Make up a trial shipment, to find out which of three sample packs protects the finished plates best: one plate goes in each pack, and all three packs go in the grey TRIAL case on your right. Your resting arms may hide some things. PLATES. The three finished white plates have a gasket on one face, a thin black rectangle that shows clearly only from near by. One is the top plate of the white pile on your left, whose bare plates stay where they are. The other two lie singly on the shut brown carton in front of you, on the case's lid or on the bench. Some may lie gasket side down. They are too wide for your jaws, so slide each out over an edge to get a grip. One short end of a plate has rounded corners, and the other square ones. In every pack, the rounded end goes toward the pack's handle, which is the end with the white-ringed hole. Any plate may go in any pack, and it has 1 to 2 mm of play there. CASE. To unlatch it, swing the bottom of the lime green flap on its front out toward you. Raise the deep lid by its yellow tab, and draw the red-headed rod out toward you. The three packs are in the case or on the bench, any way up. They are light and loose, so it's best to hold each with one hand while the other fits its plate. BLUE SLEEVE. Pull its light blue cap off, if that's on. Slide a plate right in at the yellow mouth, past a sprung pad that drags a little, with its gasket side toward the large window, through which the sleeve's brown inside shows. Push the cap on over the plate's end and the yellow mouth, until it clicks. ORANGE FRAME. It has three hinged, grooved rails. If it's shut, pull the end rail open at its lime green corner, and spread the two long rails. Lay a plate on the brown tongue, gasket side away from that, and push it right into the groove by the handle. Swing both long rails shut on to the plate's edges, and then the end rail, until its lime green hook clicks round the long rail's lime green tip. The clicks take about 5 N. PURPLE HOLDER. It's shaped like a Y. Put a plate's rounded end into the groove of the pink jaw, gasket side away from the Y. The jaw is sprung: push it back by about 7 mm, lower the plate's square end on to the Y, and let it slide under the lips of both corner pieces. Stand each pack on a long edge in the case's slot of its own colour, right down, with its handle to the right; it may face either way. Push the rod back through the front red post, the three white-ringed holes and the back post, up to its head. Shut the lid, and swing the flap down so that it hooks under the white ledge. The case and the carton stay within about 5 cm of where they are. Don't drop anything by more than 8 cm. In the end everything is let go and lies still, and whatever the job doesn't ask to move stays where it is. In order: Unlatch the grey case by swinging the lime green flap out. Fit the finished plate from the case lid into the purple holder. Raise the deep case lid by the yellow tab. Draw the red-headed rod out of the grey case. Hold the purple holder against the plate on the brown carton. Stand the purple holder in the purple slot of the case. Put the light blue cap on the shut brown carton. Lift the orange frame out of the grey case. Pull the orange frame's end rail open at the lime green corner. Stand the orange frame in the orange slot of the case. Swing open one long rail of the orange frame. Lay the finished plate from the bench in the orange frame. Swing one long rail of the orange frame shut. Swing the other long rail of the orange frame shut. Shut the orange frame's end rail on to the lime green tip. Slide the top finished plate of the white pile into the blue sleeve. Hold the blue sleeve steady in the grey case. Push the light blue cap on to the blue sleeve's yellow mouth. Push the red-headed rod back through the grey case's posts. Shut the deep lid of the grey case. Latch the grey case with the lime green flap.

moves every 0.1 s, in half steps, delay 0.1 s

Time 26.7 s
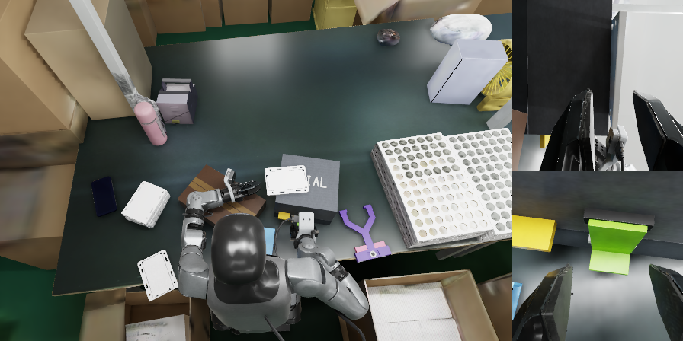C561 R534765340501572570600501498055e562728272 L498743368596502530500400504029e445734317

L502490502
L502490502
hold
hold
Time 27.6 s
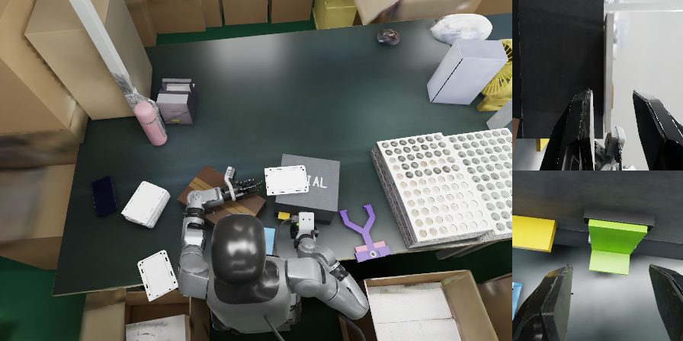C561 R534765340501572570600501498055e562728272 L499742369595502530501400502029e445734317

R502522510 L528504509
R504518508 L524506509
R502516508 L522506507
R502514508 L522506507
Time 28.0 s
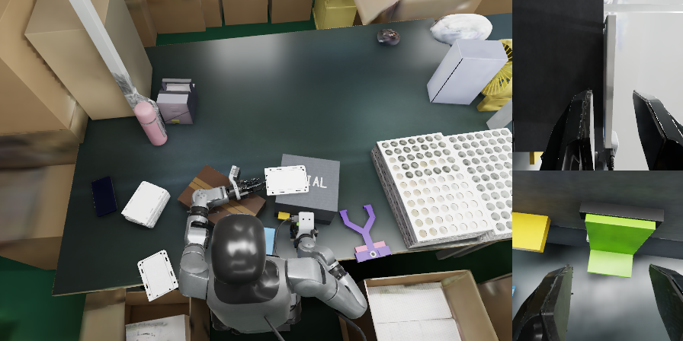C561 R534769341501572569600501498055e561729273 L503742370595501530500400502029e447733318

R500514508 L522502507
R502512506 L520502507
R500510506 L518504505
R500508506 L516504505
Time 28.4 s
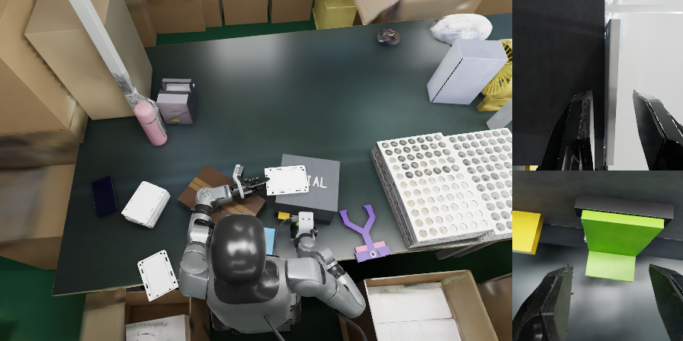C561 R535771342501572569600501498055e560730273 L506742371595501530500400503029e450732319

R500508506 L514502503
R500504504502500500477 L510502502502502502472
R500502504502500500477 L508502500502502502472
R498500502502500500487 L504502500502502502486
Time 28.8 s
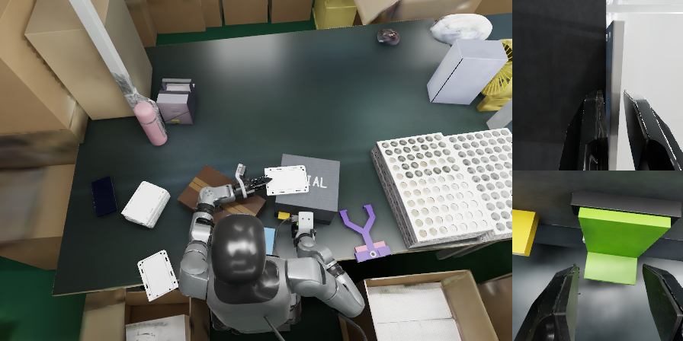C561 R535772343501572569600501498041e560731274 L508742372595501530500400502010e451731320

R498500502500500502495
R498500502500500502495
R498500502500500502495
R498498498502500500505
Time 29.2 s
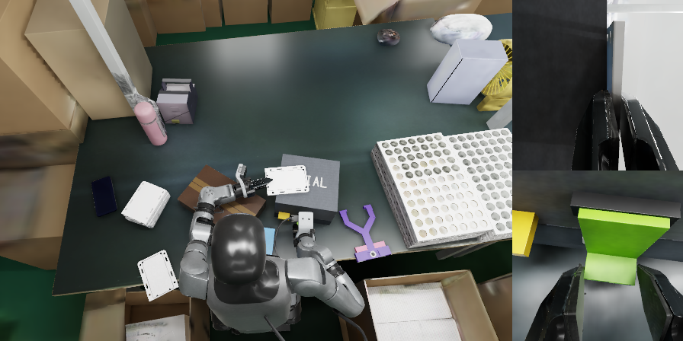C561 R535772343501572569600501498037e560731274 L508742372595501530500400502005e451731321

R498496496
R496494492
R496494490
R494492490
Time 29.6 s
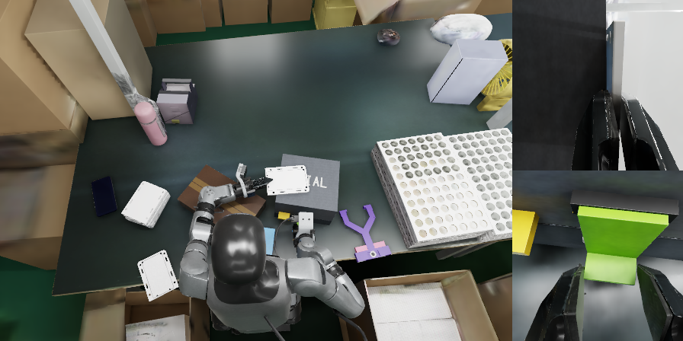C561 R535772342501572570600501497037e560731273 L508742372595501530501400502005e451731321

R494494490
R496494490
R496492490e510490498
R494492490e510488498
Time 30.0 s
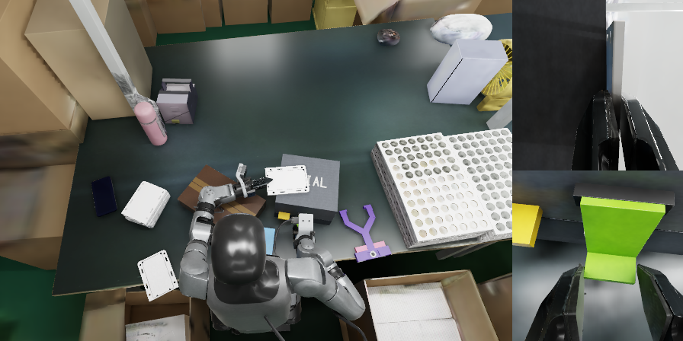C561 R534771341501572570600501497037e560730272 L508742372596501530501400501005e451731321

R496492490
R494492490
R496492490
R496494494
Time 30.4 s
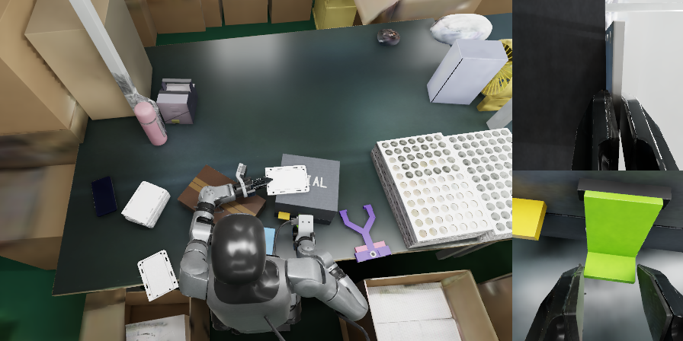C561 R534770340501572570600501497037e561729272 L508742372595501530501400501005e451731321

R496494496
R498496498
R498496498
hold
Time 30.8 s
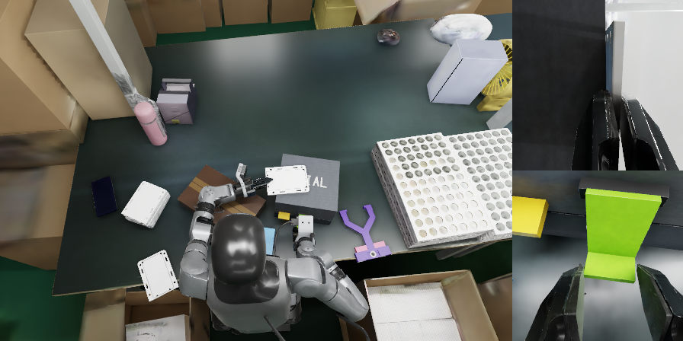C561 R534770339501572570600501497037e562728271 L508742372595501530501400501005e451731321

hold
hold
hold
hold
hold
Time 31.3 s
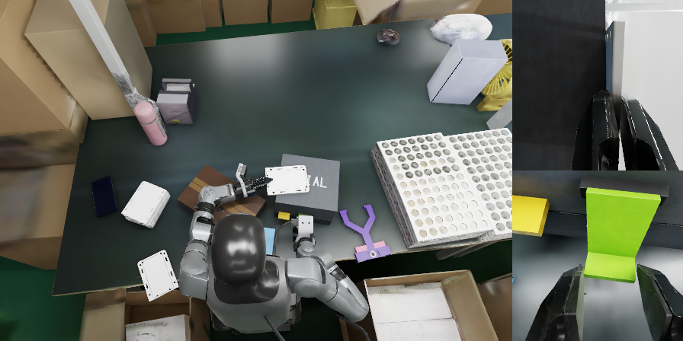C561 R534770339501572570600501498037e562728271 L508742372596501530501400501005e451731321

R498500502500500500515 L500490500
R498500502500500500515 L500478500
R502502500498500500510 L500462500
R502504498 L500458500
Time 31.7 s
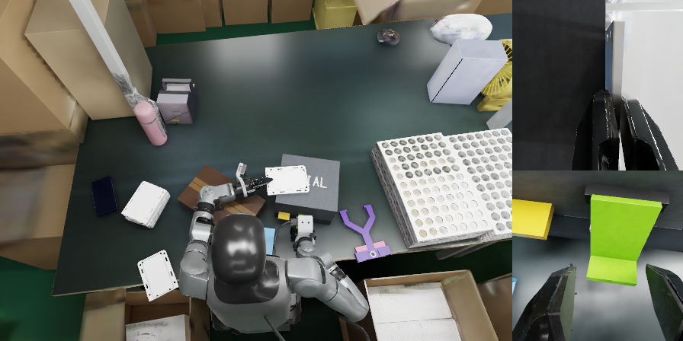C561 R534769339501571570600501498051e562728271 L508741372595504529504400502005e451731320

R502490498 L491452514508492494496
R502474500 L483446529516486493496
R500470500 L478450533518484493496
R498474500 L479456531518484493496
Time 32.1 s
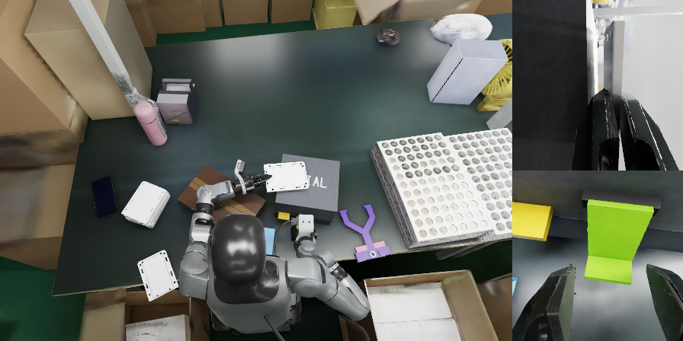C561 R534767339501572569600500498051e563727272 L507737374594504533505400499005e451732320

R500480500 L481458529518486495496
R500482500 L481460527518486495496
R500482502 L479462527516486497496e506498502
R500488502 L485462521514490495496e506498502
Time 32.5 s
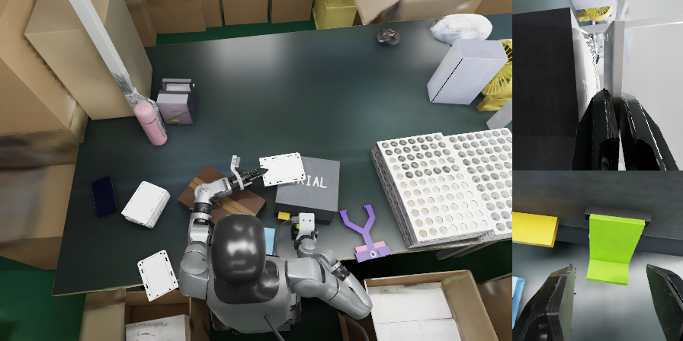C561 R534763339501572569600501498051e564726273 L504733378591502540506401492005e450732320

R496492500498502502511 L483466521514490497496
R494496498496506502511 L485464519518492499496
R492496496496506502506e503502516 L479458525522490497496
R490500494494506502500e503502514 L479456527522488497496
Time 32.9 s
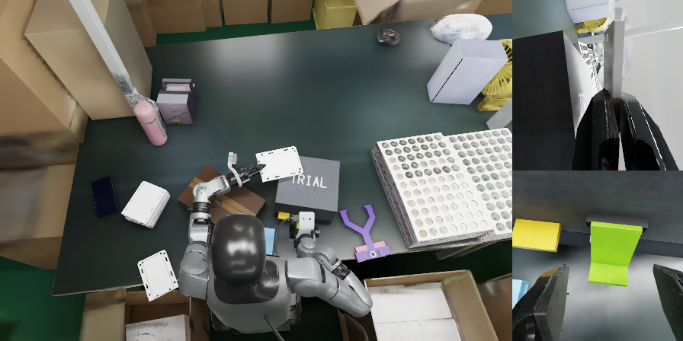C561 R534762339502573569600501496062e564726274 L501730382589500545507401486005e450732320

R492500494494506502500 L483462521520490499496
R482500499496506504500 L483460521520490499496
R474500501496506504500 L481458523522492501496
R468500501496506504500 L481458523524492501496
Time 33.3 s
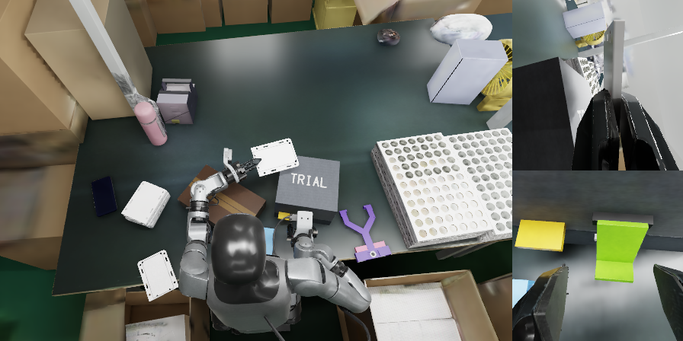C561 R532761339504574567600502492062e564728277 L498727385586498551511403478005e449731321

R470502499494504504500 L481462521524492501496
R478502497494502502500 L485470515518492499496
R478502503498500500500 L485470513518494499496
R476504509502498500500 L485466511520496499496
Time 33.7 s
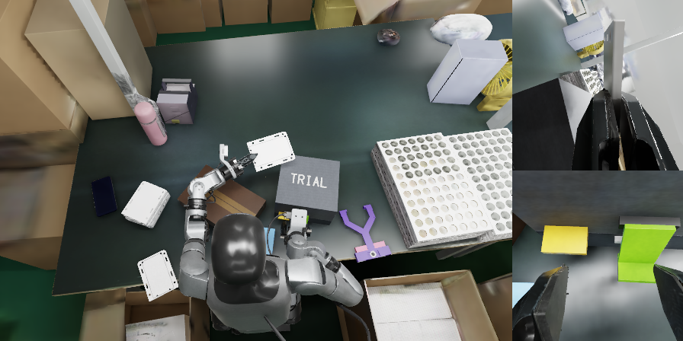C561 R527761339504575566599504490062e560733281 L495724389584495554514406470005e448729322

R469502515504496500500 L485468513520496501496
R473502517506496496500 L485468513520494501496
R471502517506496496500 L485470513520494501496
R475502515506498496500 L485468511520496501496
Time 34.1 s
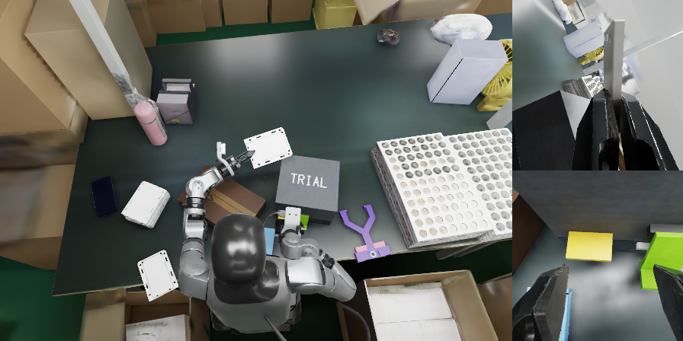C561 R521761342502573568600505492062e557736285 L492722391582493556518409463005e446728322

R481498517508498496500 L481464511526496503496
R487496521510496494500 L475466513530494505496
R489496524512496495500 L471466513532494507496
R491496520512496495500 L470468509536496510496
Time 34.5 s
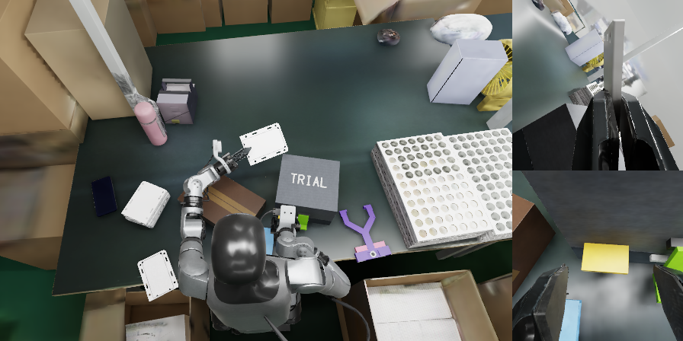C561 R518760345503570572600503493062e554738287 L489720393581490558523415453005e445726322

R495496514510498496500 L470468503540496512496
R498496510508500496500 L478472499534498508496
R498496508 L478474493534500508496
R498498504 L472480489536500510496
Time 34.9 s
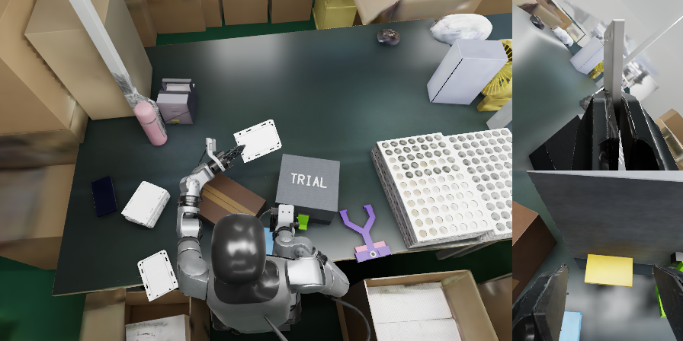C561 R518760347504566575600501494062e553739288 L484718394581486558530426440005e442725322

R498498504e490506496 L472484491532498509496
R498498504e490506494 L479484485534500510496
L479484479534502510496
L477486479534502510496
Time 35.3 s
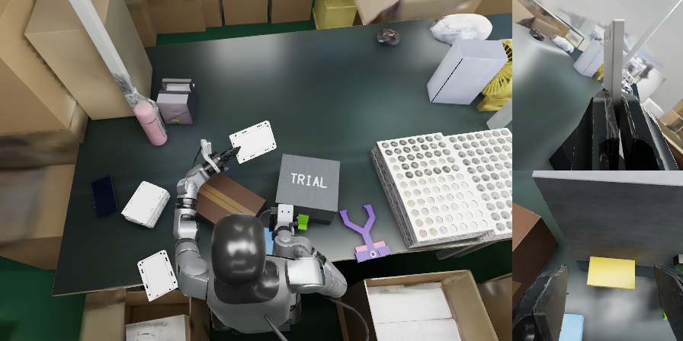C561 R518760347504566575600501494062e552739287 L480718392581483556535438430005e440726321

L479486475534502510496
L481488473532502509496
L479490471532502509496
L485486475528504507496
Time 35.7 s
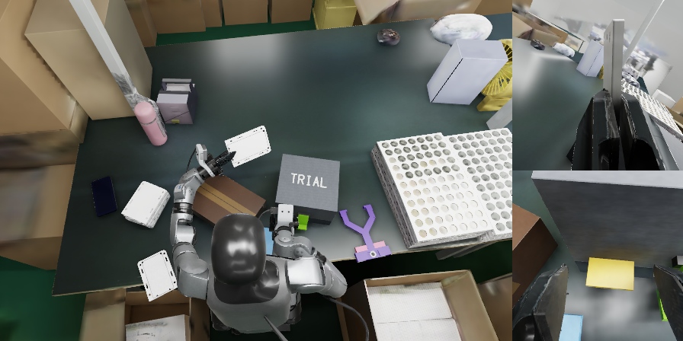C561 R518760348504565576600501494062e552739287 L476720388583480553539451422005e437729318

L485490475526504505496
L483492471526502505496
L481496469526502507496
L481492467528502507496
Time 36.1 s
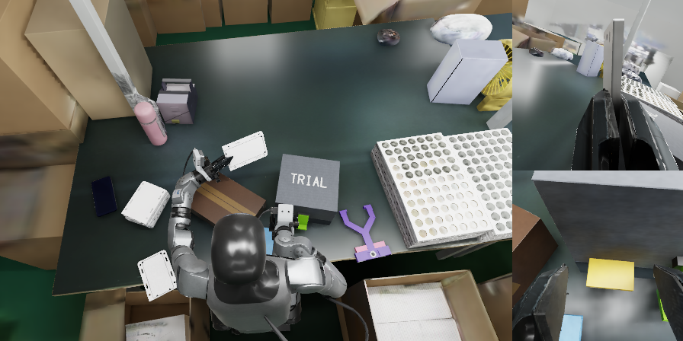C561 R518760348504565576600501494062e552740287 L474721384584478550539462416005e435731315

L485488475522502505496
Re492506492 L487490475522502505496
Re490506492 L485492473522502505496
L481496469524502507496
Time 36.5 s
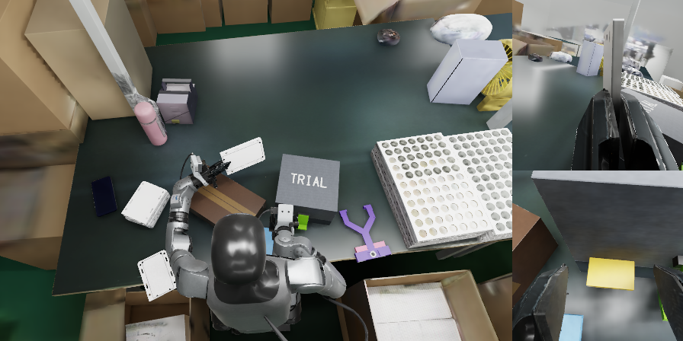C561 R518760347504566575600501494062e551740287 L472722380585477547540472413005e434733312

L481494467524502507496
L481494467524502507496
L485492475520500503496e501512486
L485492475518500503496e501514484
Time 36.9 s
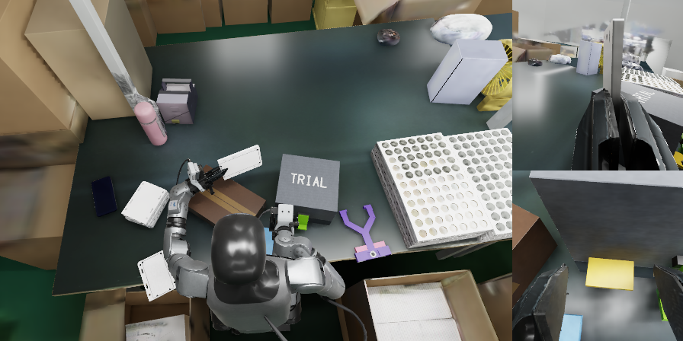C561 R518760348504566575600501494062e551740286 L470724375587476544540481410005e432735308

L485494473518500505496
L483498467520500507496
L485498467522502507496
L483498467522502507496
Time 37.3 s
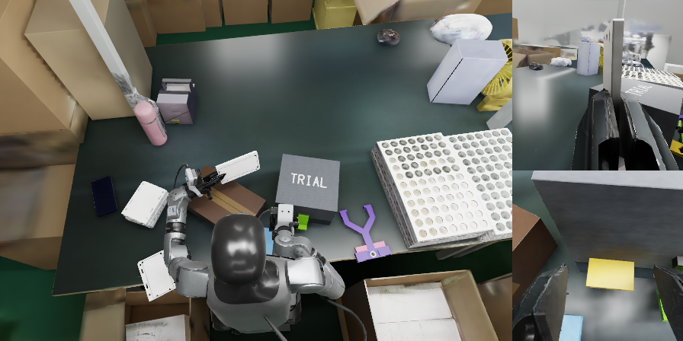C561 R518760348504565576600501494062e550740286 L468726371587475542540489409005e432737305

L483500467520500507496
L485498475516500505496
L487496475516500505496
L487498471516500505496
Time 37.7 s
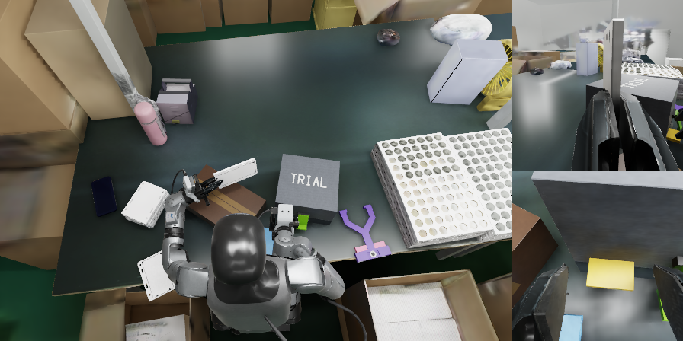C561 R518760348504565576600501494062e550740286 L466727366588475540540497409005e431738301

Re492504494 L486504465518500507496
Re490506494 L486502465518500507496
L483502467518500507496
L486504465518500507496
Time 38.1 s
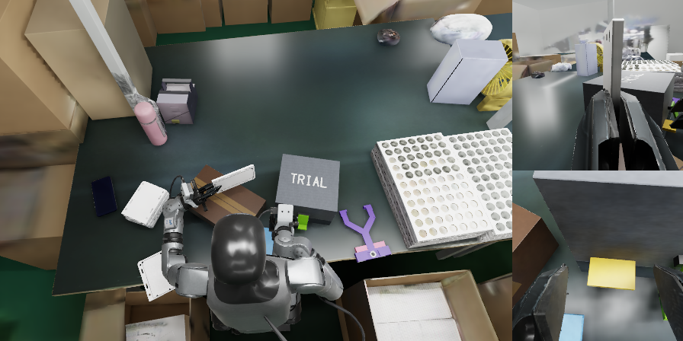C561 R518760347504566575600501494062e549741286 L465729362589474538541503409005e431740298

L486504465518500507496
L489500475514500505496
L489500475514502505496
L487504471514500507496
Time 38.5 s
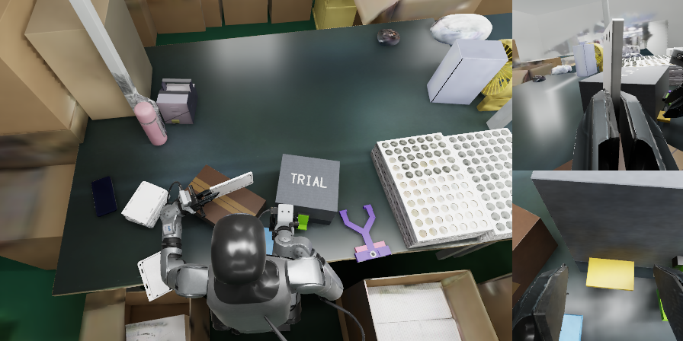C561 R518760348504565576600501494062e549741286 L463730357589474537540511409005e430741294

L486508465514500507496
L488506465514500507496
L487504469514500507496e485494479
L489504471514500507496e485492481
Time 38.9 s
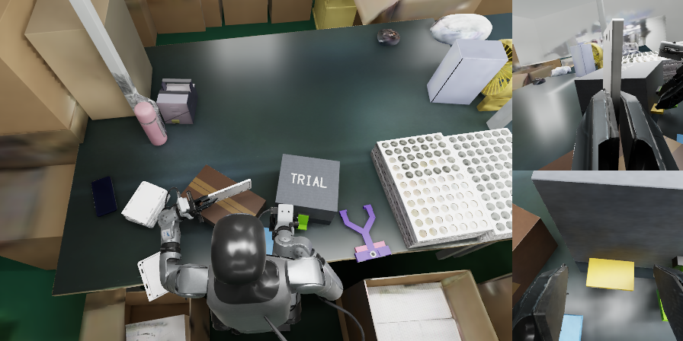C561 R518760348504565576600501494062e549741286 L462732352590475535540517410005e430741291

L489504473512500505496
L491506476510500502496
L489506477510500502496
L491502482508500502496
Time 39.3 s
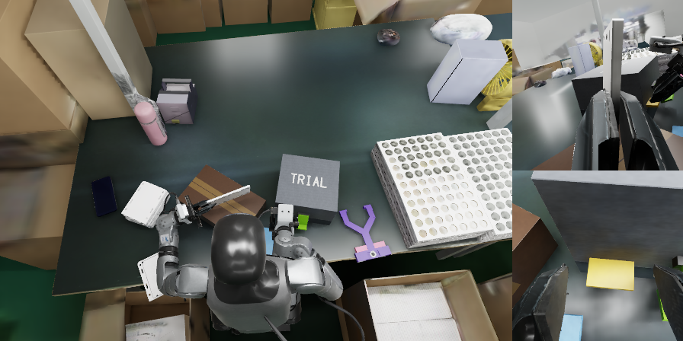C561 R518760348504565576600501494062e549741285 L461734348591475533539522411005e428741288

L489502483508498502496e489492487
L491502482506498502496e485490487
Re490504494 L491502484506500502496
Re490504494 L493502486506500500496
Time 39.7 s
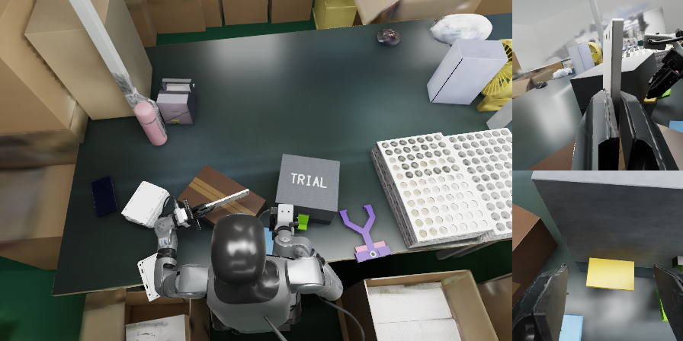C561 R518760348504566575600501494062e549741285 L460734346591475533539525411005e427740286

L493502486506500502496
L493504486506500504496
L493504486
L491502486506498502496
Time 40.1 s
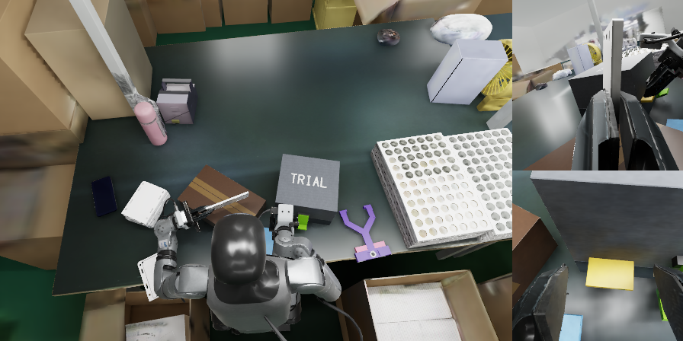C561 R518760348504566575600501494062e548742285 L460735344591475532539527412005e427740285

L491502486506498502496e486488491
L491502486506498502496e484488491
L493502488
L493504488504498500496
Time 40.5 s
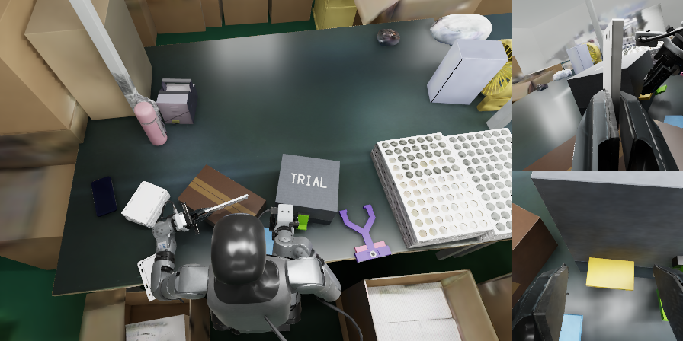C561 R518760348504566575600501494062e548742285 L459736342592476532538530413005e425739284

L491504488
L491504488506500504496
L492502490
L492500494e490492496
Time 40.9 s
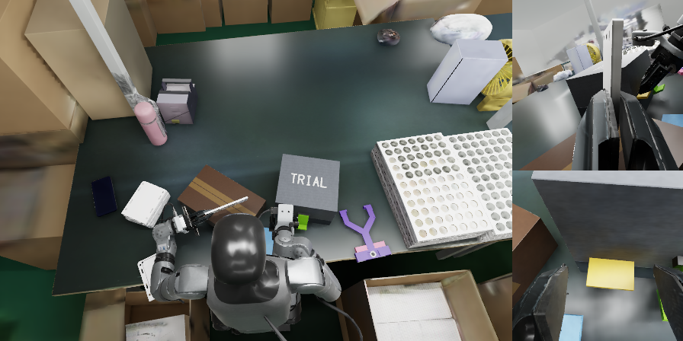C561 R518760348504565575600501494062e548742285 L459736341592476532538531413005e425739284

L492500496
L494500496
L494498498
L494498498
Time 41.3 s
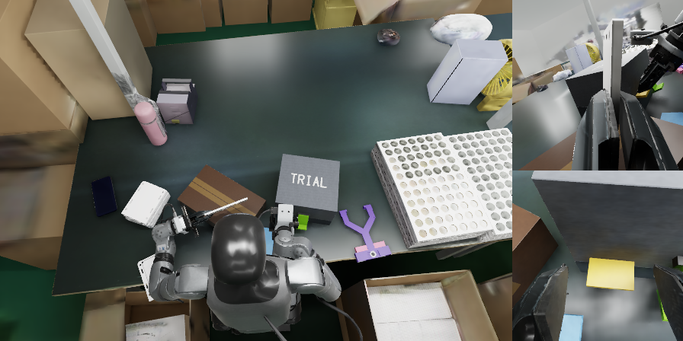C561 R518760348504565576600501494062e548742285 L458737340592476531538532413005e424738284

L496498498
hold
hold
hold
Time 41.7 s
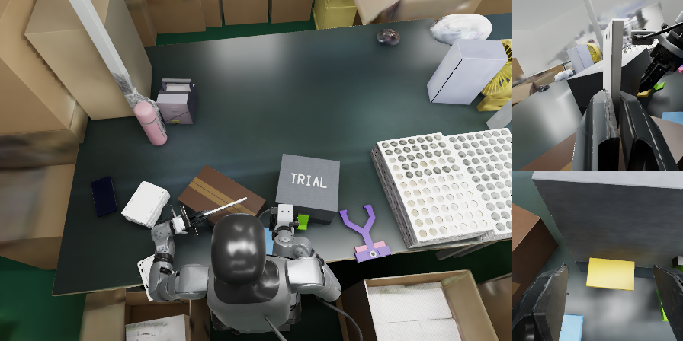C561 R518760348504565576600501494062e548742285 L458736340592476532538533414005e424738283

hold
R500506500
R502510500500504500500
R502514500500506500500
R500514500500506500500
R500514500500506500500
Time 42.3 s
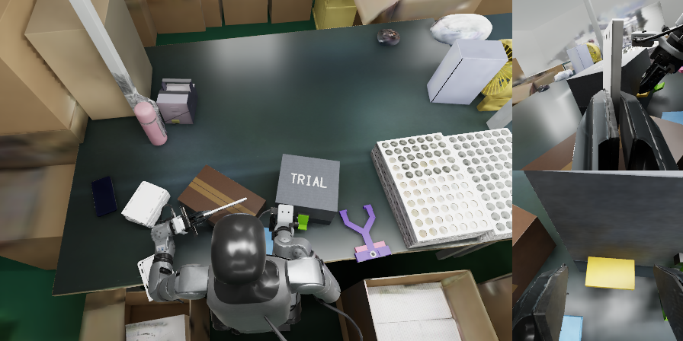C561 R518761348505565576600501492062e547742284 L458736340592476532538533414005e424738283

R500512500
R500512500498504500500
R500512500
R500512500498504500500
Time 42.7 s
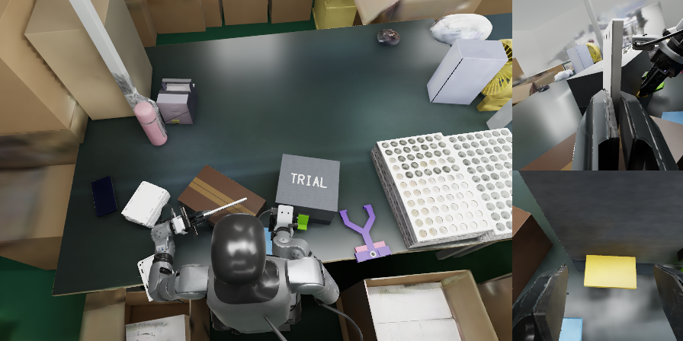C561 R518763348507565575599501490062e546742283 L458736340592476532538533414005e424738283

R500512500500506500500
R500512498
R500510498
R500510500500502500500
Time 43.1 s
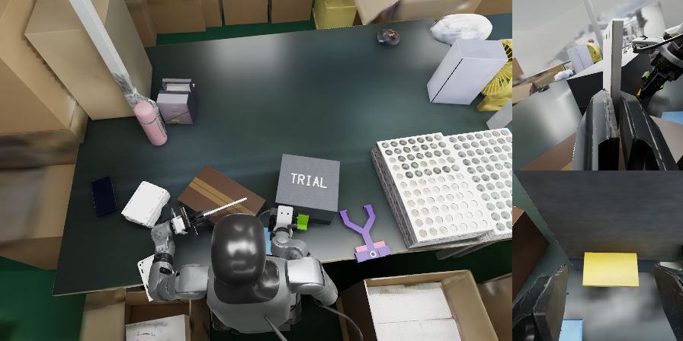C561 R518764348509565575599501487062e545743282 L458736340592476532538533414005e424738283

R500510500500504500500
R498510500
R498508500500504500470
R498506500498502500470
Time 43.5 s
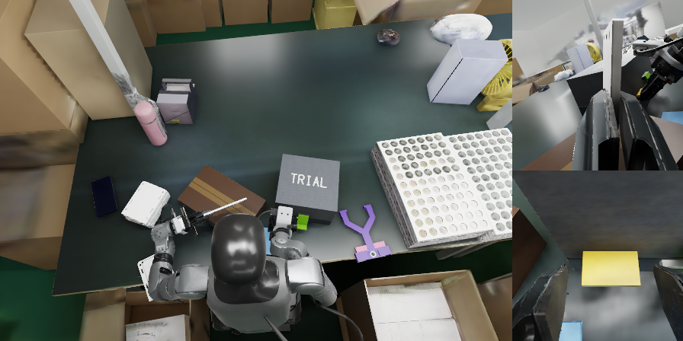C561 R518766348511565575599501485056e545743282 L458736340592476532538533414005e424738283

R498504498498500500482
R498504498498500500493
R498504498500500500493
R498504498500500500493
R498504498
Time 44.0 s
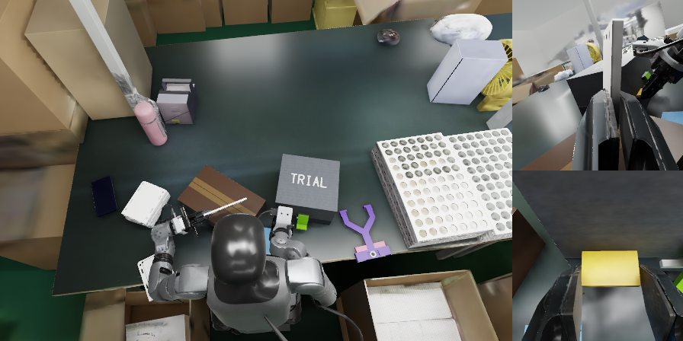C561 R518766348512565575599501484040e545743282 L458736340592476532538533414005e424738283

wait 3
R498496498
R498490498502500500490
R500478500508500498490
R500466502512500499490
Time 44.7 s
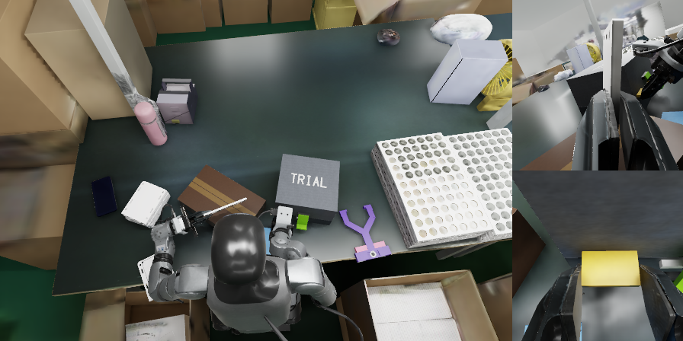C561 R518765348512564575599500484040e545743282 L458736340592476532538533414005e424738283

R500452504516500499490
R500442506520500499490
R501432512526500497490
R501424516532500497490
